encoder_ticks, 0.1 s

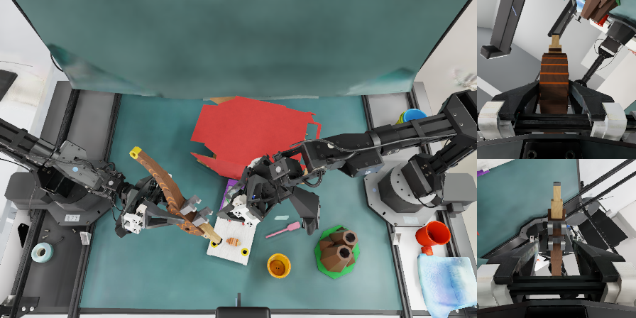R joints 14 0 2 -1 42 -139, -119 25 293, -17 70 -69, -85 25 47, 47. L joints -20 -26 66 0 -38 152, -122 129 236, -34 -94 -5, 84 -28 -47, 35. Camera -304 -1 906, 42 1 -91, 0 -100 -1
2209,2050,2066,2034,2531,462,47,1825,1756,2799,2049,1617,3779,35

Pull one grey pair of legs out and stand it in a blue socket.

2209,2062,2063,2034,2522,464,48,1825,1756,2798,2050,1618,3779,0
